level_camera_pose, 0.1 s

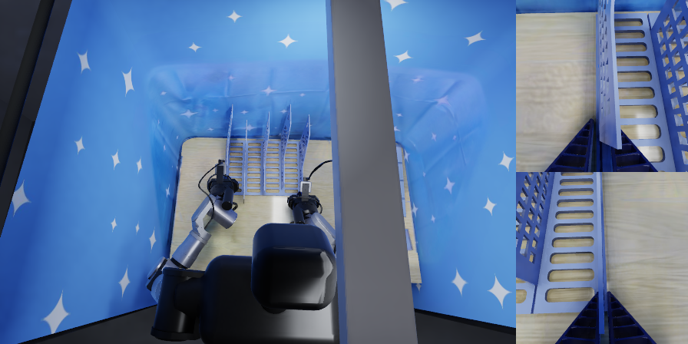R 200 1289 331, 2 71 71, 100 -1 -3, 9. L -121 1288 397, 1 71 71, 100 0 -2, 18. Camera 1318, 1 95 31, 100 -1 0
R550822333502571571600499497009 L470822349501571571600500498018

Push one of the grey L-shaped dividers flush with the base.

R549822333501571571600500498030 L470822349501571571600500498000
